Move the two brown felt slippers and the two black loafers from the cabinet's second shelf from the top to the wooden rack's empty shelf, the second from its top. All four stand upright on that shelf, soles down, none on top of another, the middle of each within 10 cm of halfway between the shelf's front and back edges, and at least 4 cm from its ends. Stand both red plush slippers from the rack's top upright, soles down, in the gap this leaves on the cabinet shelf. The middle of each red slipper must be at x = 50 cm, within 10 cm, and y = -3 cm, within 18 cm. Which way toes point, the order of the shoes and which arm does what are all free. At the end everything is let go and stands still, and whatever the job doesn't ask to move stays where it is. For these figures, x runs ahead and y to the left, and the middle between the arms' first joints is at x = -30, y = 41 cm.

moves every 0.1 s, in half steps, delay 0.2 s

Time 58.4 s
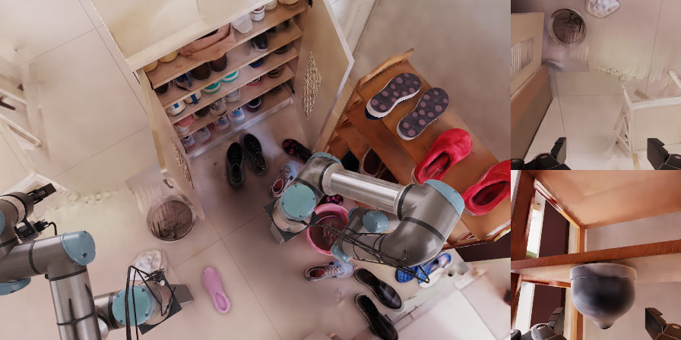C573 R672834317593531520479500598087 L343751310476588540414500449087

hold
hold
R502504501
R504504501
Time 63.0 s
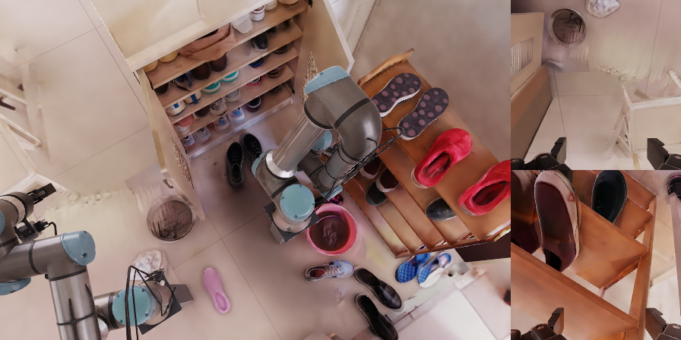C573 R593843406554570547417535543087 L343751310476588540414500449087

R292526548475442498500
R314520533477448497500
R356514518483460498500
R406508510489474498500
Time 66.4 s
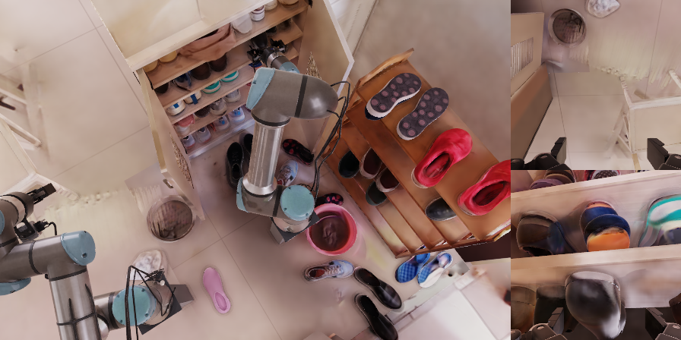C573 R502820489467550580408500462087 L343751310476588540414500449087

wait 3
R500506510
R499512521
R499518529500502498500
R498520535
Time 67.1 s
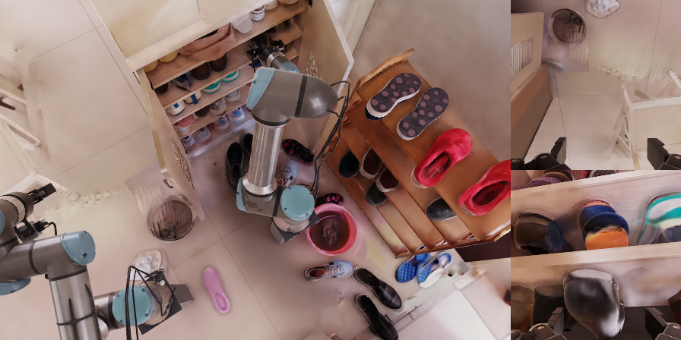C573 R501820489466550580408499461087 L343751310476588540414500449087

R497518532
R497518532500504500500
R499516529
R498516527
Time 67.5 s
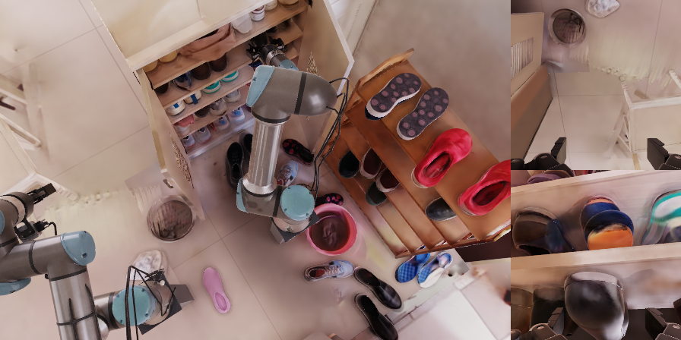C573 R501822493467550580408500462087 L343751310476588540414500449087

R498516525
R497514523500504500500
R499514521
R499512521
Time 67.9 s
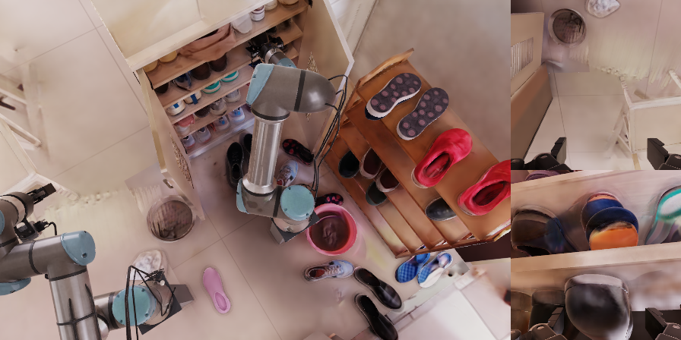C573 R501824496468550580407500463087 L343751310476588540414500449087

R500510518
R499508515
R496506509
R495504503
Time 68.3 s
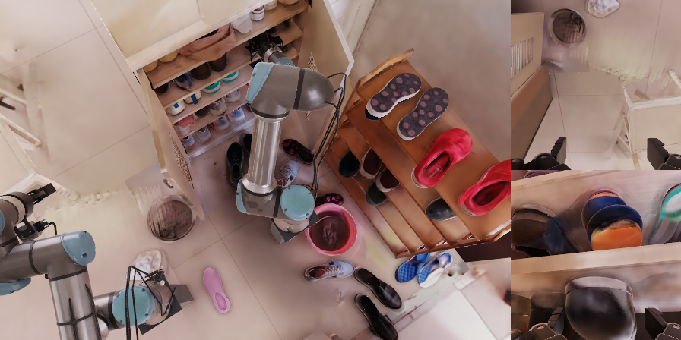C573 R500825498469550581407500464087 L343751310476588540414500449087

R492502500
R491500498
R491500498
R491500498
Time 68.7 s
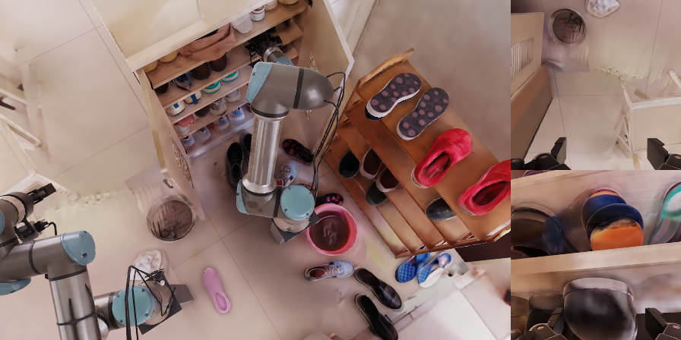C573 R500826499469550581407500464087 L343751310476588540414500449087

R491500496
R493500496
R493500496
R493500496
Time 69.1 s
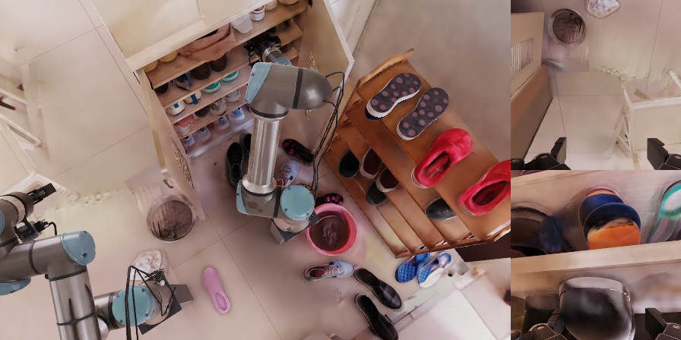C573 R499826499469550581407500464087 L343751310476588540414500449087

R491500496
R491500496
R491500496
R491500496
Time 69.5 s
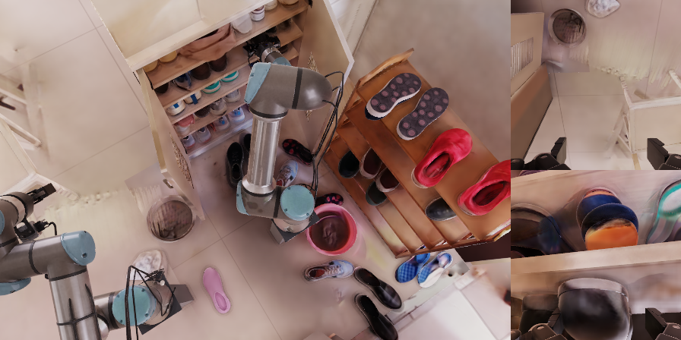C573 R498826499469550581407500464087 L343751310476588540414500449087

R493500496
R493500498
R495500497
hold
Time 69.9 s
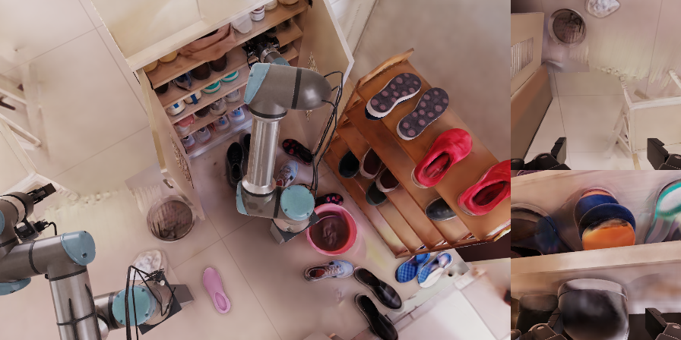C573 R497826498469550581407500464087 L343751310476588540414500449087

hold
hold
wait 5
R505496505
R511496510
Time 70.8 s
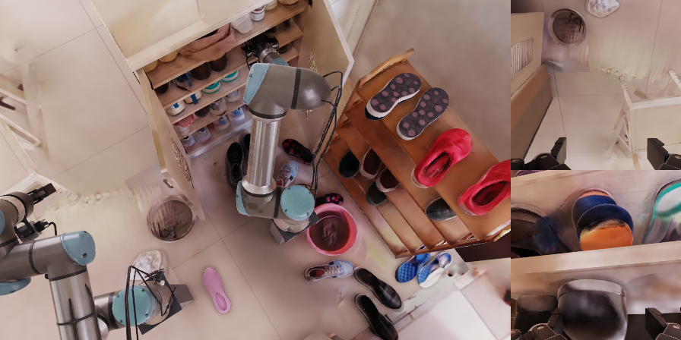C573 R496826498469550581407500464087 L343751310476588540414500449087

R513494513500498500500
R516494515
R514498515
R508500515
R506504515
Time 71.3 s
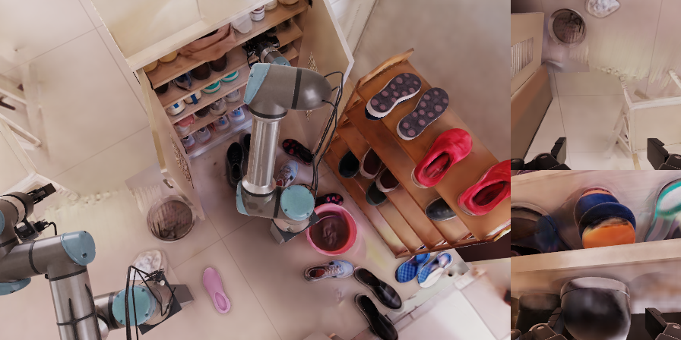C573 R497826499469550580407499464087 L343751310476588540414500449087

R501508514
R501510514
R501510512
R499508513
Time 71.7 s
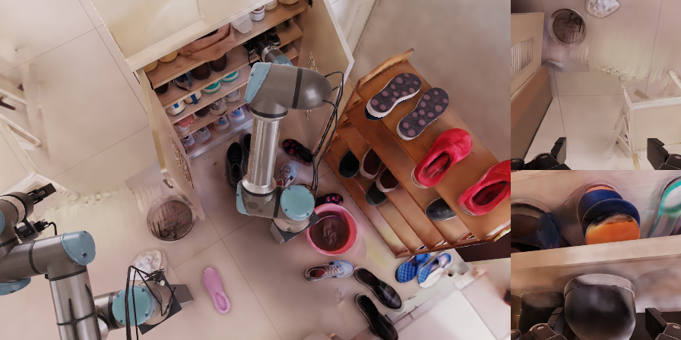C573 R498825500468550581407500463087 L343751310476588540414500449087

R498508511
R498508509
R498508509
R498508509
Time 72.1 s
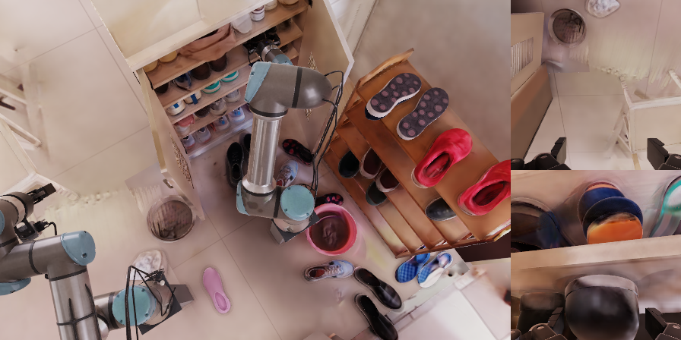C573 R498826502468550581407500463087 L343751310476588540414500449087

R500508508
R500508508
R500508508
R500508508
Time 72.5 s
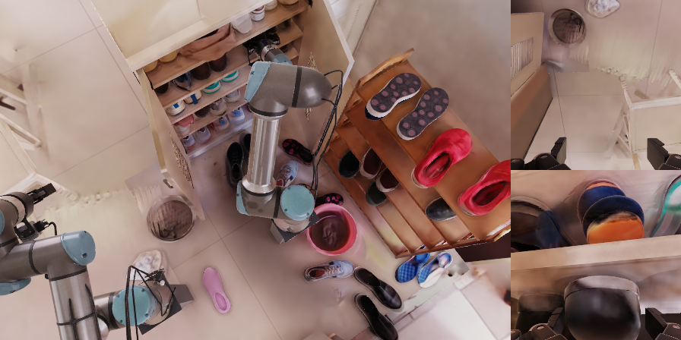C573 R497827503468550581407500463087 L343751310476588540414500449087

R498508509
R498506509
R498506507
R499506506
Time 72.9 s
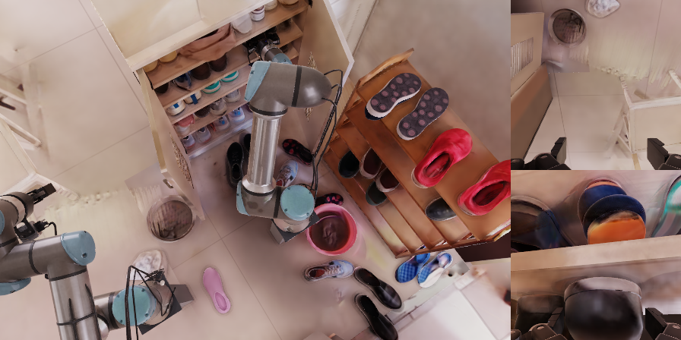C573 R497827503468550581407500463087 L343751310476588540414500449087

R499504504
R500504502
R500504502
hold
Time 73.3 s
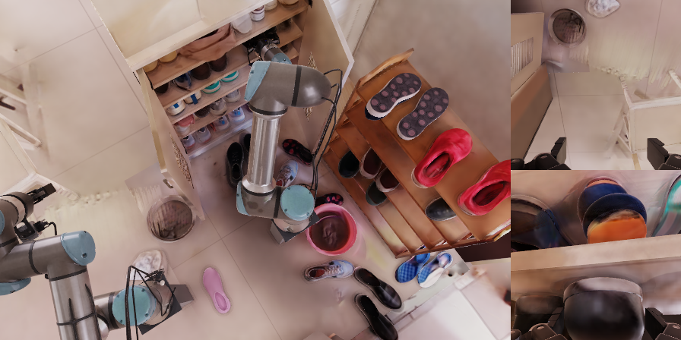C573 R497828504468550581407500463087 L343751310476588540414500449087

hold
hold
hold
hold
hold
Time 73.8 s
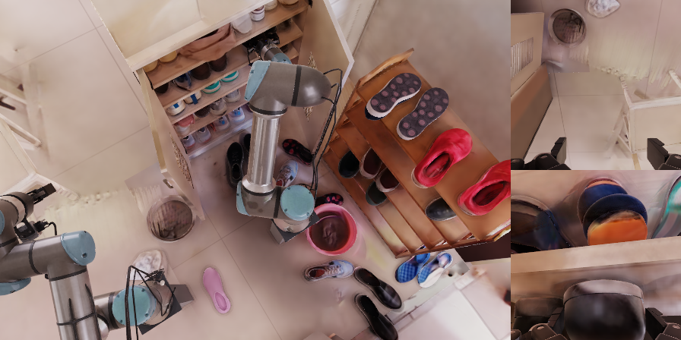C573 R497828504468550580407500463087 L343751310476588540414500449087

R500498500500498500460
R500498500500498500460
R500498500500498500460
hold
R502498500500500500460
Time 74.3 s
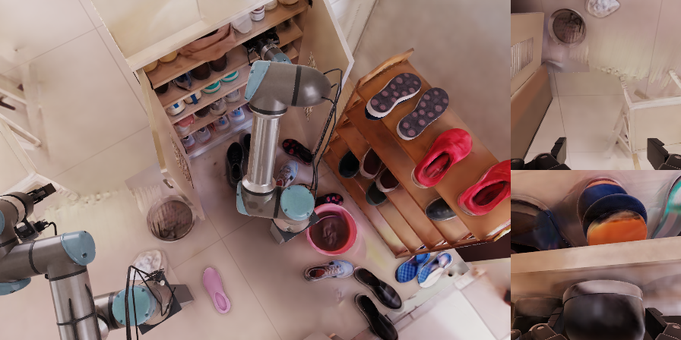C573 R497828504468550580407500463084 L343751310476588540414500449087

R502498500500500500460
R502498500500500500460
hold
hold
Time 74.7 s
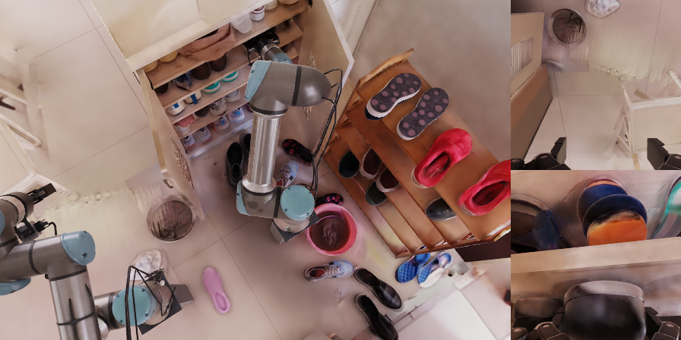C573 R497828504467550580407499463081 L343751310476588540414500449087

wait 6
R506478484
R512454466
R513456468
R510464475
R506480484
R504490491
R501496496
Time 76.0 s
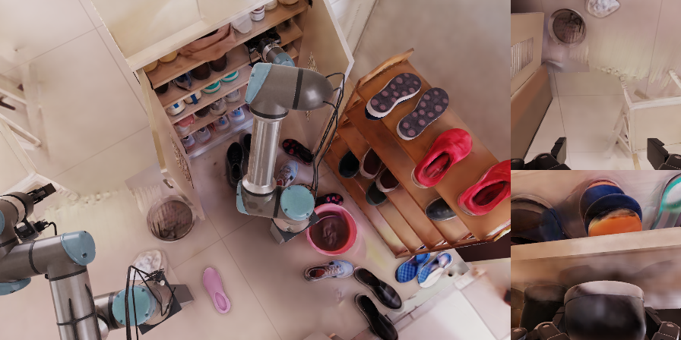C573 R498823501467550580407500463081 L343751310476588540414500449087

hold
hold
hold
hold
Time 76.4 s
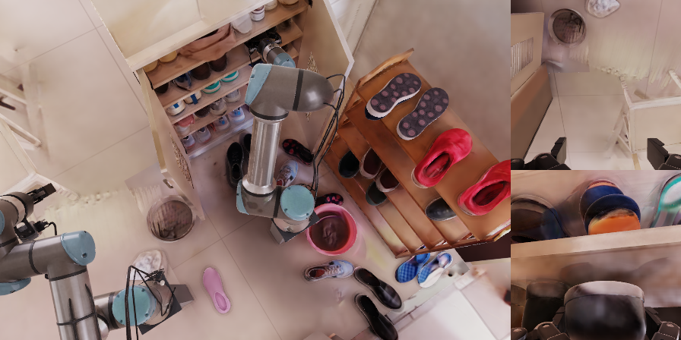C573 R499822500467550580407500463081 L343751310476588540414500449087

hold
R500498498500502500490
R499492488494508501490
R497484470488516503490
R495474446479528507490
R496464415471540509490
R498458381465550510490
R504454347461562509490
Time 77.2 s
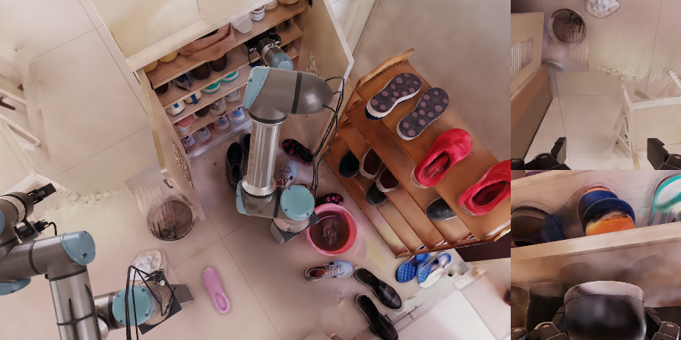C573 R499821497472553580405497468081 L343751310476588540414500449087

R514452309461570507490
R527454273462578505490
R544456240465584500490
R540468291475566498490
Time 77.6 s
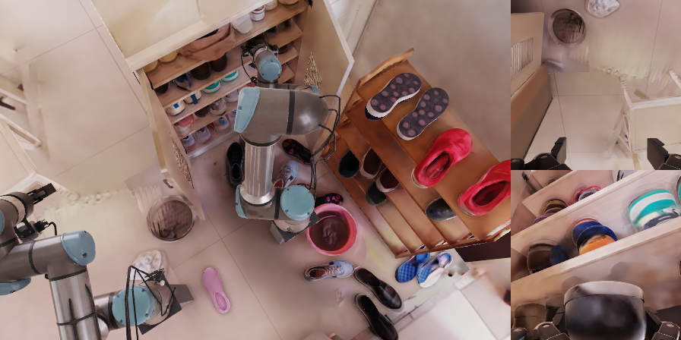C573 R499815480488565575401490493081 L343751310476588540414500449087

R554472273478570493490
R568474255483572490490
R557480303489556490490
R574480278494562485490
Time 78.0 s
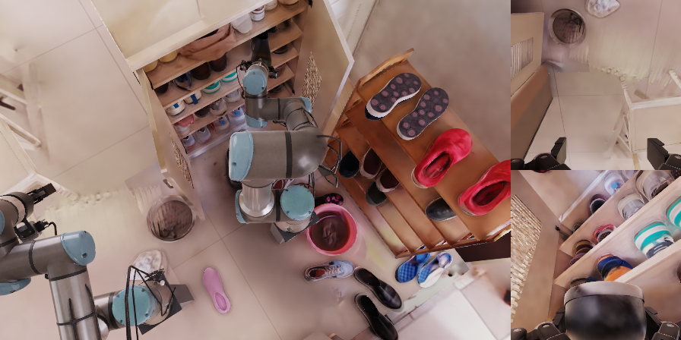C573 R504810453510574567404491525081 L343751310476588540414500449087

R589482264499564480490
R605482244505568476490
R587486298505554478490
R593486298511552477490
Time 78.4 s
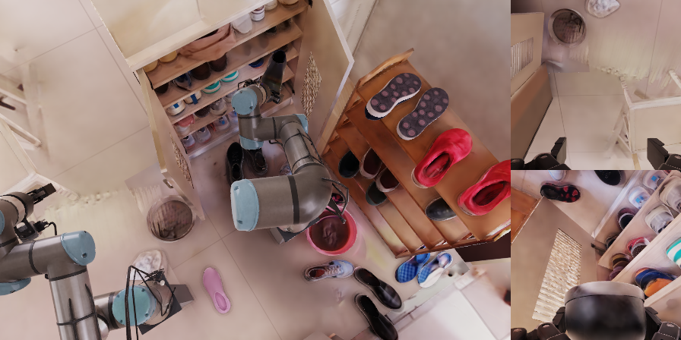C573 R513808426531575558413498550081 L343751310476588540414500449087

R596486310514548474490
R600486311520546473490
R599486324522542470490
R588488347522536472490
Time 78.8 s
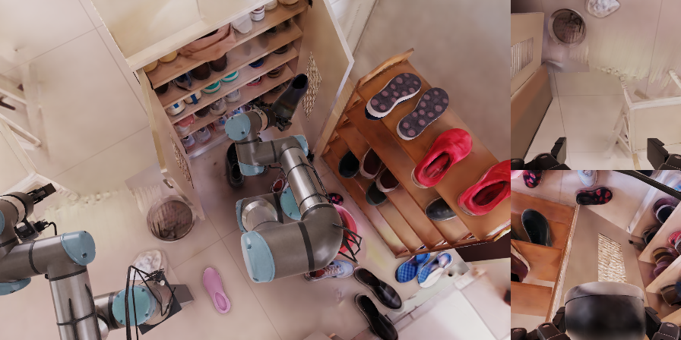C573 R524806401551569551427503568081 L343751310476588540414500449087

R573492377521528476490
R553494413516520482490
R534496446512512489490
R520498471506508492490
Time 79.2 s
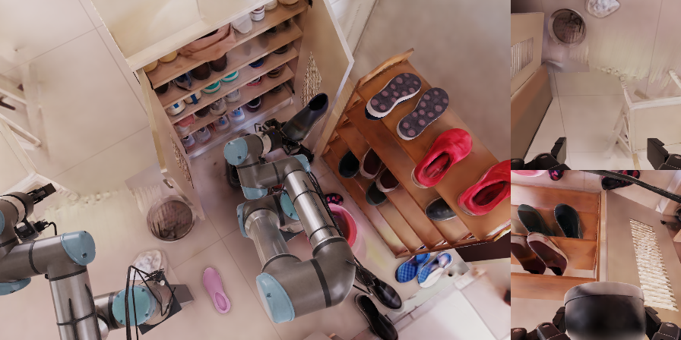C573 R535805382566558547439504579081 L343751310476588540414500449087

R511498485503504497490
R504498493
R503500495
hold
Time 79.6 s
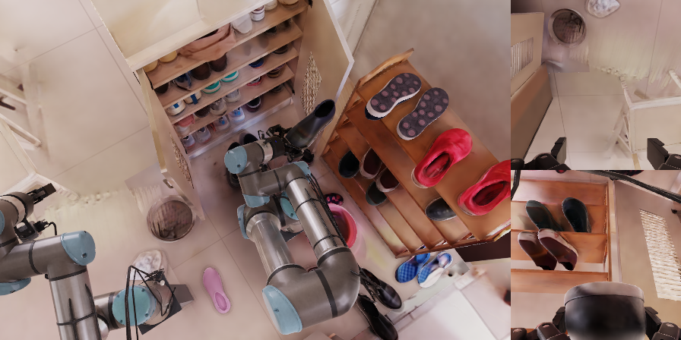C573 R538804377570554547443504582081 L343751310476588540414500449087

hold
hold
hold
hold
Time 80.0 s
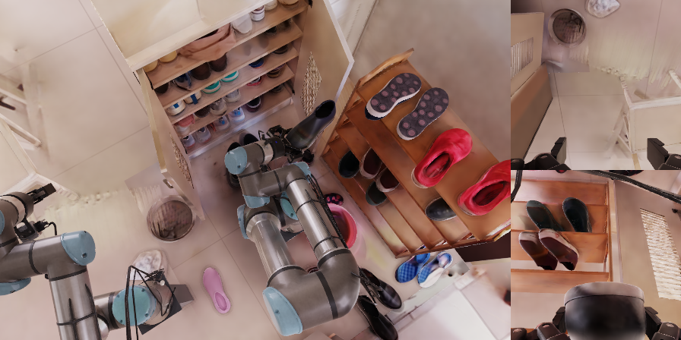C573 R538804376570554546443503582081 L343751310476588540414500449087

hold
R501500504
R506506509499504502490
R516514517497508505490
R529526526496514509490
R544536537495520514490
R563546547494526516490
R581554554495530520490
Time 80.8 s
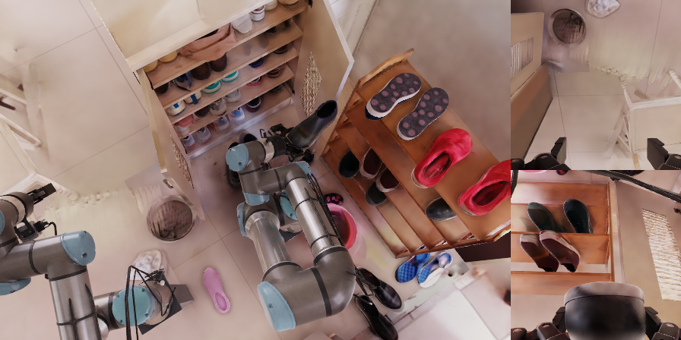C573 R540806378571556544445503584081 L343751310476588540414500449087

R601560560495532522490
R621562559499534523490
R643562556501534522490
R664560549505534519490
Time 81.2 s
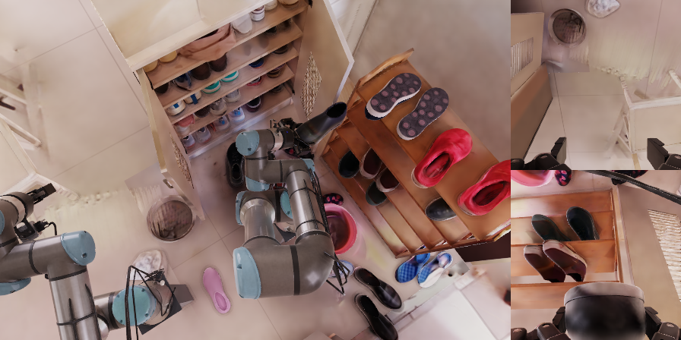C573 R549812384571562534456502590081 L343751310476588540414500449087

R682558536508534517490
R696554520512532514490
R704548502513532509490
R708540483514530505490
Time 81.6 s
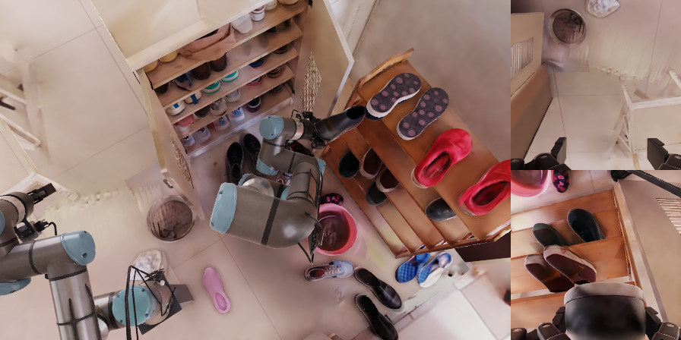C573 R567819390569568525469497595081 L343751310476588540414500449087

R704534465513528501490
R695526449512526497490
R680522438511522493490
R661516432508520492490
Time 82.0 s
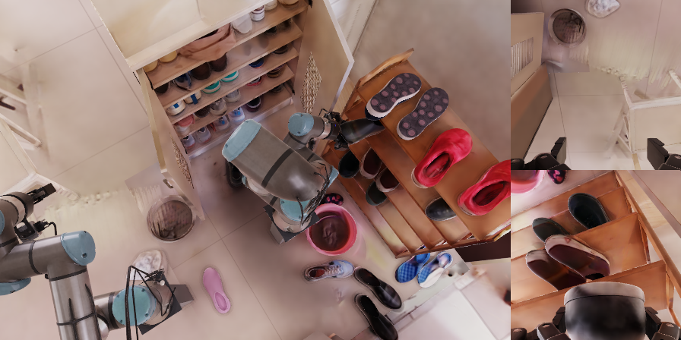C573 R591824389570569519482491598081 L343751310476588540414500449087

R636512432508516490490
R607508439506512490490
R577504453504510493490
R548502468501506496490
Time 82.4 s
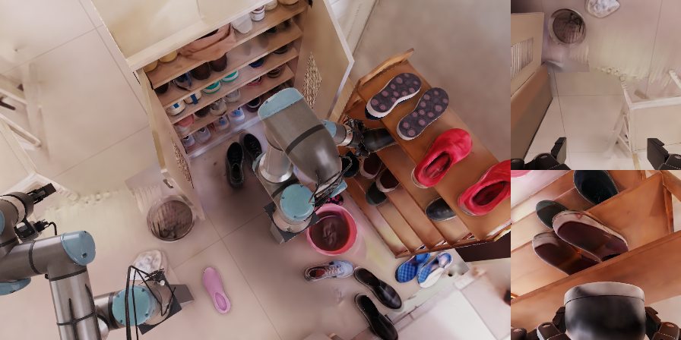C573 R611827382573566516490488599081 L343751310476588540414500449087

R528500481
R514500490
R507500496
R504498499
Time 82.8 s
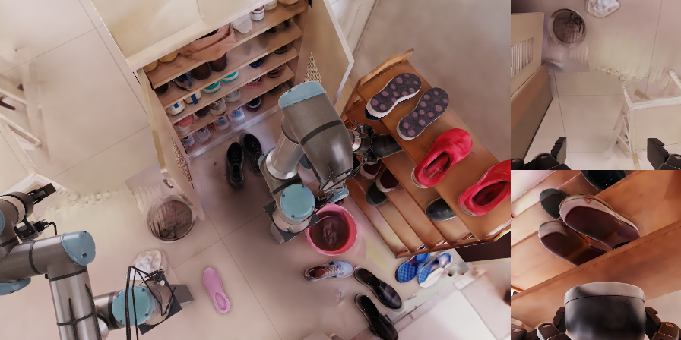C573 R618827377575564514493487599081 L343751310476588540414500449087

R504498501
hold
hold
hold
hold
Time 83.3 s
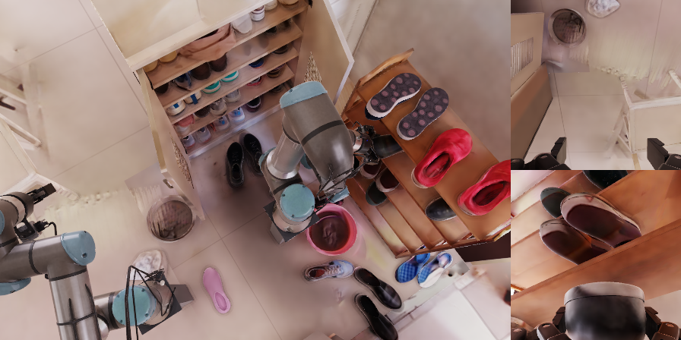C573 R619827377576564513493487599081 L343751310476588540414500449087

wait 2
R505502497
R528508489500498498490
R559516473
R595526452499496494490
R628534424498496490490
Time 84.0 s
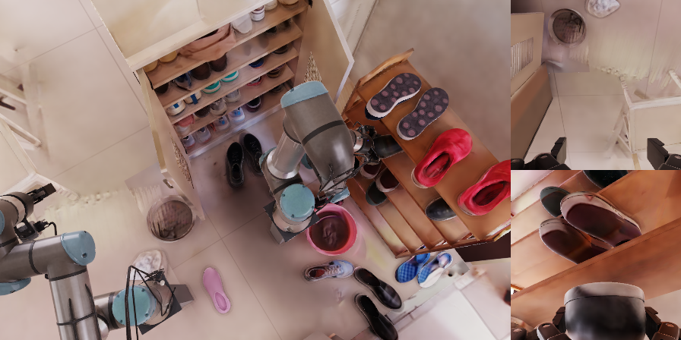C573 R620827377576564514493487599081 L343751310476588540414500449087

R650538396494496485490
R657542367491496482490
R652542346489496478490
R637540333486496477490
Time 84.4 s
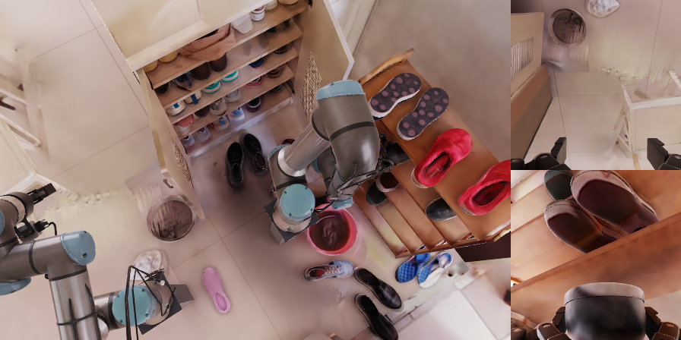C573 R634831369577562514491489599081 L343751310476588540414500449087

R612536335484496475490
R586530352484496477490
R559524385488498482490
R535516424491498488490
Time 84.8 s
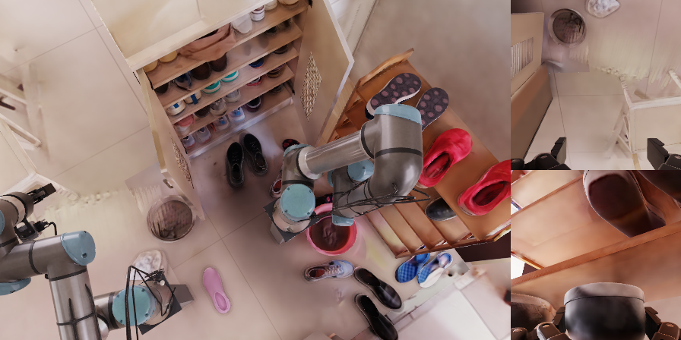C573 R651836350583555513488495599081 L343751310476588540414500449087

R518510455494500493490
R509506477
R503502489
R501502496
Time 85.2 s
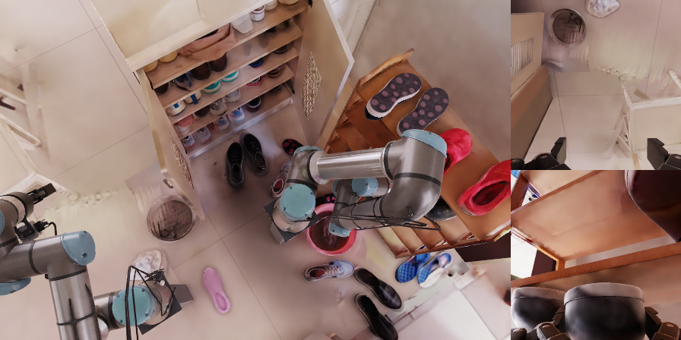C573 R657838339586551511487500599081 L343751310476588540414500449087

hold
hold
hold
hold
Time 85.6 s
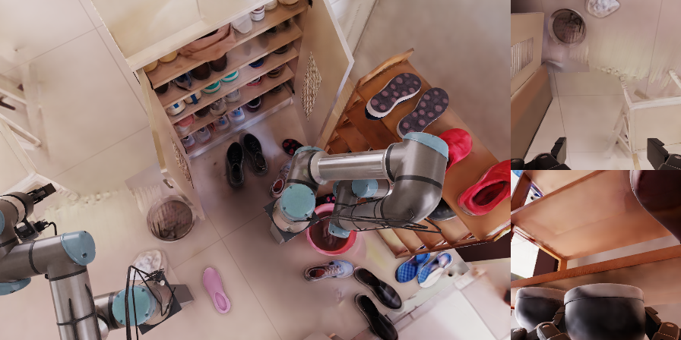C573 R657838338586550511488500599081 L343751310476588540414500449087

hold
R500502500
R502506500
R502508500
R502510501
R502510501
R502510501
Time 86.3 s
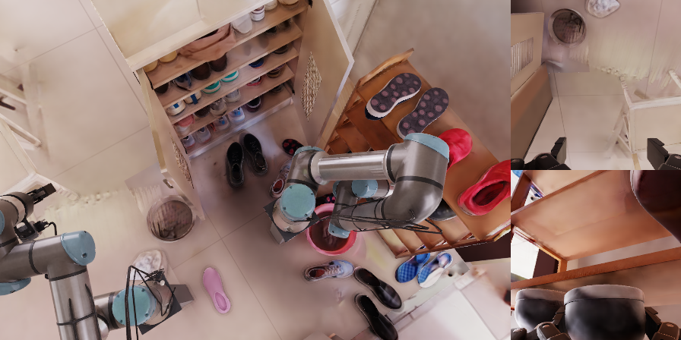C573 R657839338586550511488500599081 L343751310476588540414500449087

R502508501
R502508501
R502508501
R502508500
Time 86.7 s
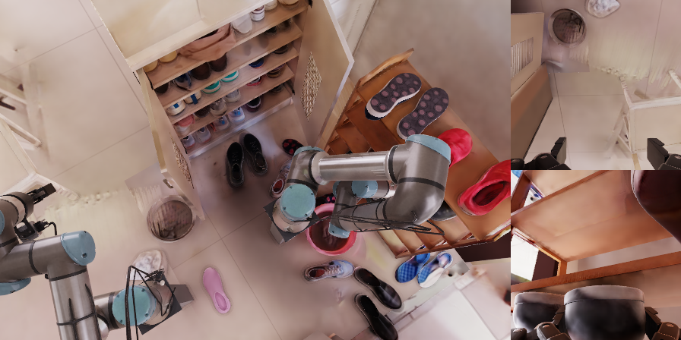C573 R658840338586550511488500599081 L343751310476588540414500449087

R502508500
R502508500
R502510500
R502510501
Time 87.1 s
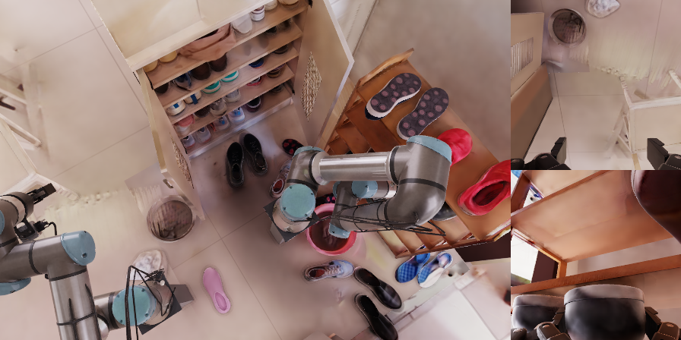C573 R658841338586550511488500599081 L343751310476588540414500449087

R502510501
R502508501
R500506502
hold
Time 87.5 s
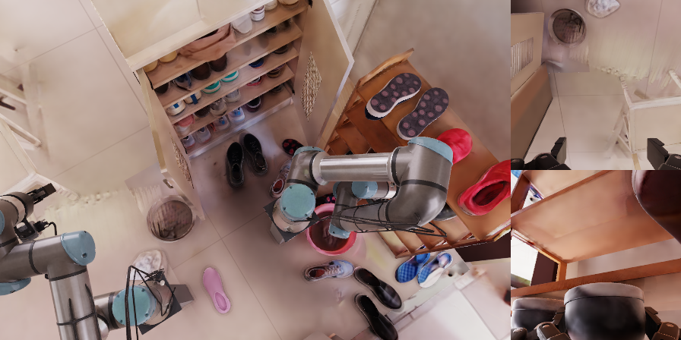C573 R658842338586550511488500599081 L343751310476588540414500449087

hold
hold
hold
hold
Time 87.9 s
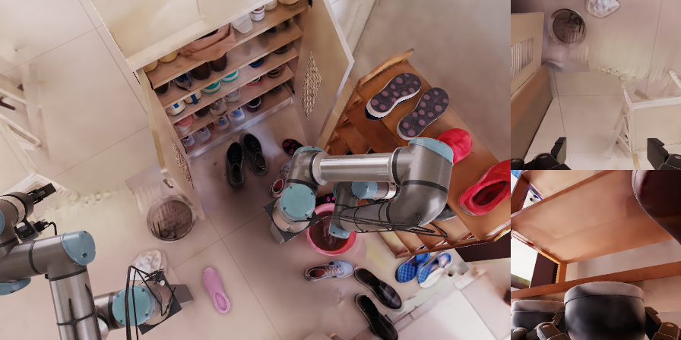C573 R658842339586550511488500599081 L343751310476588540414500449087

hold
R500498500500500500514
R500498500500500500507
R500498500500500500507
R500498500500500500507
R500498498500500500506
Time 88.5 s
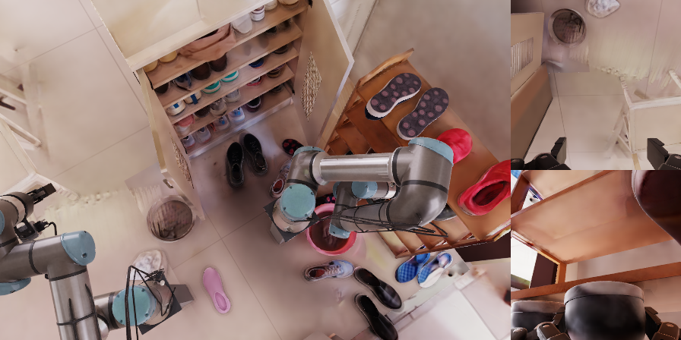C573 R658842339586550511488500599081 L343751310476588540414500449087

hold
hold
hold
hold
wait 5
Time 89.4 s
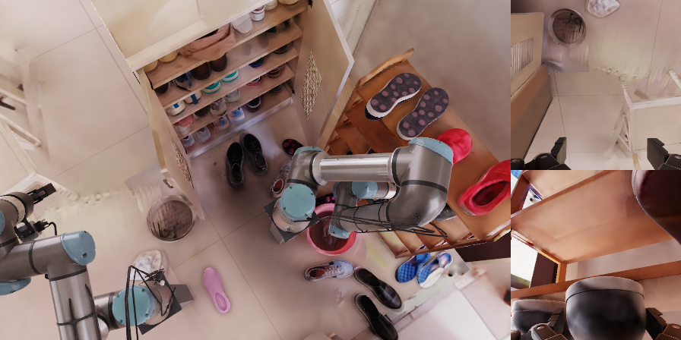C573 R658842338586550511488500599087 L343751310476588540414500449087

R485466499
R470432497
R470432497
R477446497
R485466499
R492484500
R496492501
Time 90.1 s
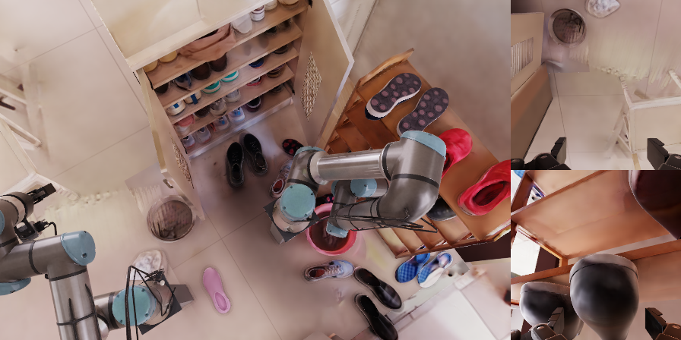C573 R655835338586550511488500599087 L343751310476588540414500449087

R498496500
hold
hold
hold
